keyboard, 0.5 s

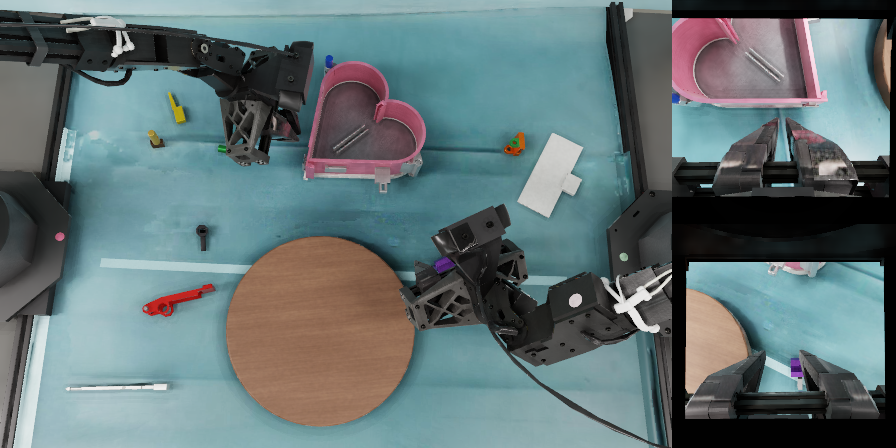R 160 760 170, -30 76 58, 90 2 43, 39. L -26 767 349, 57 82 -10, -18 0 -98, 7. Camera 815, 4 96 27, 100 -4 0

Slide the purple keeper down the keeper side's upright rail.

R> d16 s7 k1 l1 L> x1
